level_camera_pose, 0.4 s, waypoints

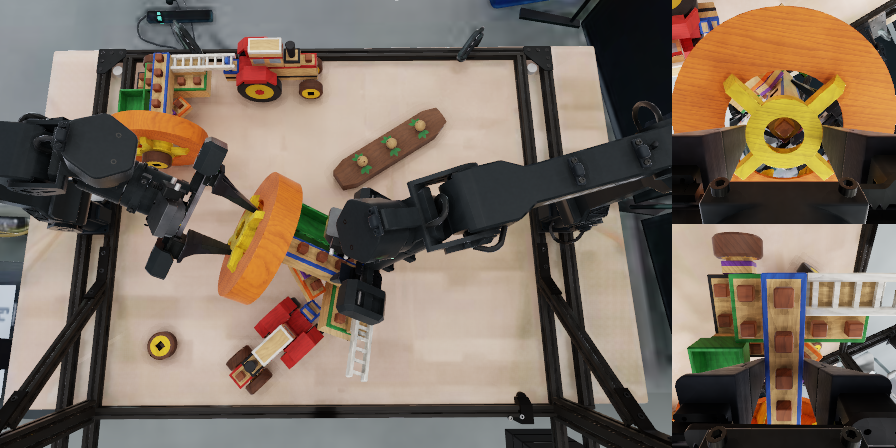R 5 590 52, -55 81 -23, -15 -36 -92, 32. L -130 527 98, 83 46 -31, 49 -34 81, 60. Camera 805, 0 98 20, 100 0 0
R501647263445581477485464408032 L468632275583546469549466581060

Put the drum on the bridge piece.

R501647263445581478485464408000 L469632274583547469548468582019
